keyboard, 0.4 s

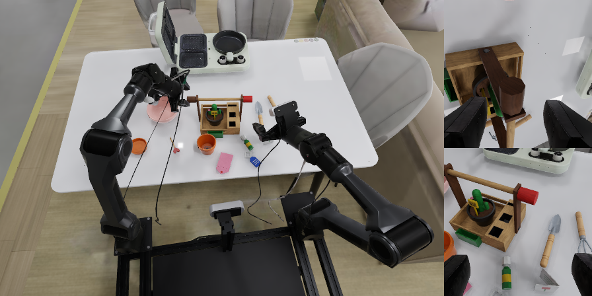R 150 663 478, -37 53 76, 90 1 43, 82. L -137 706 626, 38 84 38, -2 -40 91, 46. Camera 885, -1 87 50, 100 1 0

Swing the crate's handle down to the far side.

L> d8 f18 w8
